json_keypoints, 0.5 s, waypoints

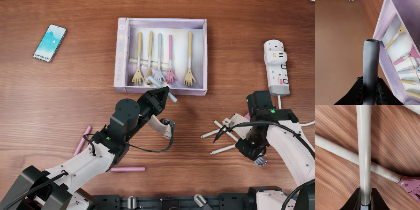R 170 -249 36, -10 -4 -99, 70 -71 -4, 8. L 320 11 150, 72 -62 -31, -4 41 -91, 11. Camera 40 30 906, 30 0 -95, -2 -100 -1
{"right": {"points": [181.7, -244.5, 155.3, 160.3, -238.7, 36.5, 180.2, -258.8, 35.3]}, "left": {"points": [233.8, 85.6, 187.4, 319.1, 17.1, 135.7, 320.2, 4.2, 164.1]}}

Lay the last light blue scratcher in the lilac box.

{"right": {"points": [198.2, -178.9, 232.8, 160.2, -149.8, 122.3, 173.6, -163.3, 116.0]}, "left": {"points": [226.5, 85.7, 175.3, 310.7, 15.2, 125.9, 312.1, 7.0, 144.0]}}
